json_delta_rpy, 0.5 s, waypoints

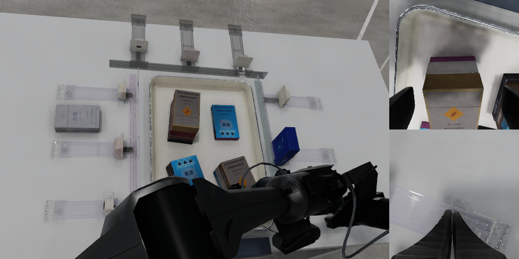R 173 -277 17, 36 12 -93, 35 -94 1, 0. L 180 -67 74, 25 8 -96, -28 96 1, 78. Camera -8 199 719, 45 -23 -87, -9 -97 21

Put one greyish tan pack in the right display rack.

{"right": {"position": {"x": -8.9, "y": 1.7, "z": -4.9}, "rotation": {"roll": 0.3, "pitch": 1.8, "yaw": 0.2}}, "left": {"position": {"x": 6.1, "y": -0.3, "z": -17.2}, "rotation": {"roll": -0.2, "pitch": -1.1, "yaw": -0.3}, "grip": 0.77}}
